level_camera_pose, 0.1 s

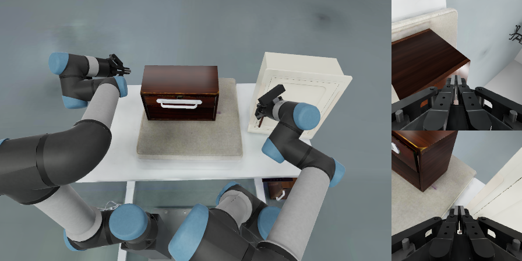R 272 743 577, -19 71 68, 81 -28 51, 1. L -301 729 758, 58 63 52, 1 -65 76, 1. Camera 1050, 1 85 53, 100 -1 0
R568686394481571568581472551001 L425682439558563552501435576001

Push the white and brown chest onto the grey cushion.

R554686397486575565564457563000 L426696441558563552501436576000
